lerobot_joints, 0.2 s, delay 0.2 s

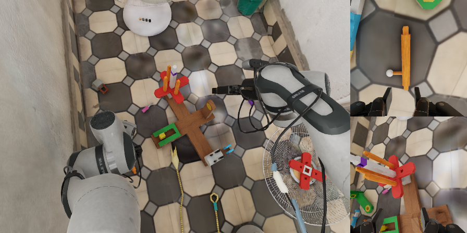R joints -14 3 7 -131 60 139 -51, 592 -182 249, 39 52 -76, 9 -84 -53, 60. L joints -8 11 9 -140 -7 135 -7, 414 209 78, -25 -5 -97, 22 -98 0, 38. Camera 308 115 1003, 27 -14 -95, -21 -97 8
{"right_j1.pos": -14.2, "right_j2.pos": 2.7, "right_j3.pos": 7.2, "right_j4.pos": -131.2, "right_j5.pos": 60.0, "right_j6.pos": 139.4, "right_j7.pos": -51.3, "right_grip.pos": 67, "left_j1.pos": -8.3, "left_j2.pos": 11.0, "left_j3.pos": 8.8, "left_j4.pos": -139.7, "left_j5.pos": -6.5, "left_j6.pos": 135.4, "left_j7.pos": -7.2, "left_grip.pos": 42}

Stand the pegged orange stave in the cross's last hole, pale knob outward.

{"right_j1.pos": -15.2, "right_j2.pos": -0.4, "right_j3.pos": 6.1, "right_j4.pos": -133.2, "right_j5.pos": 58.2, "right_j6.pos": 138.8, "right_j7.pos": -71.1, "right_grip.pos": 67, "left_j1.pos": -8.3, "left_j2.pos": 11.0, "left_j3.pos": 8.8, "left_j4.pos": -139.6, "left_j5.pos": -6.5, "left_j6.pos": 135.4, "left_j7.pos": -7.2, "left_grip.pos": 43}
